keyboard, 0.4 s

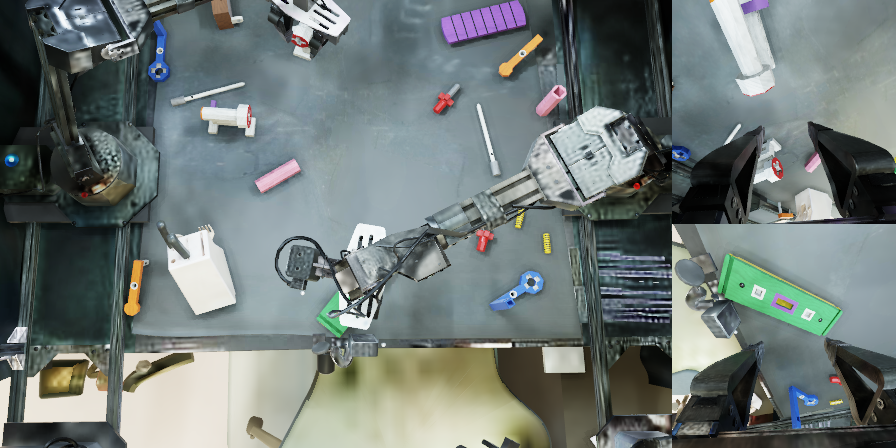R 44 918 77, 5 100 3, 19 -4 98, 62. L -71 918 494, -6 99 -10, 82 0 -57, 44. Camera 1039, -1 98 18, 100 1 0

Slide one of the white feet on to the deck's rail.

R> d1 r4 w1 e9 L> d6 r6 w46 k1 q6 j1
